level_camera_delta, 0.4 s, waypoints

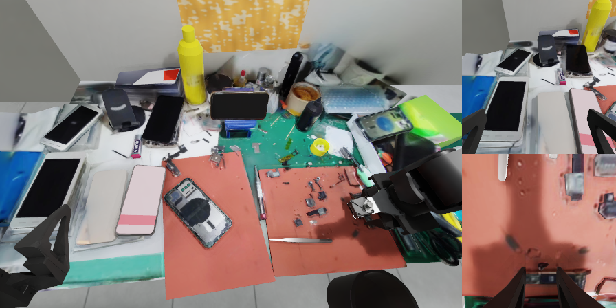R 306 391 106, -8 100 -3, -20 1 98, 29. L -250 274 62, -8 35 93, 100 0 8, 99. Camera 422, 6 85 52, 100 -7 0

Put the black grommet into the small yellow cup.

R500506500501500500501
